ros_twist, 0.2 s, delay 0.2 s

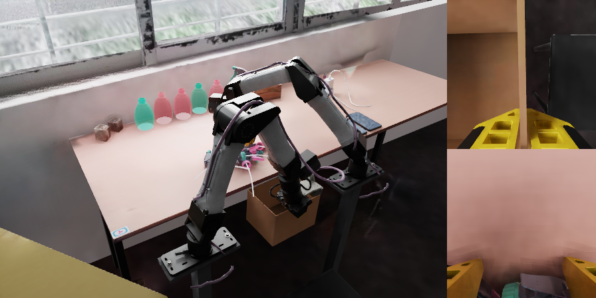R 341 -50 15, -11 -1 -99, 0 -100 2, 71. L 5 -48 -47, -1 -32 -95, -100 0 1, 3. Camera -559 590 739, 71 -45 -55, -54 -84 0

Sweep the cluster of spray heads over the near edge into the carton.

right_twist: {linear: {x: -0.020, y: 0.000, z: 0.000}, angular: {x: 0.00, y: 0.04, z: 0.00}}
right_gripper: {position: 0.070}
left_twist: {linear: {x: 0.000, y: 0.000, z: 0.000}, angular: {x: 0.00, y: 0.00, z: 0.00}}
left_gripper: {position: 0.000}
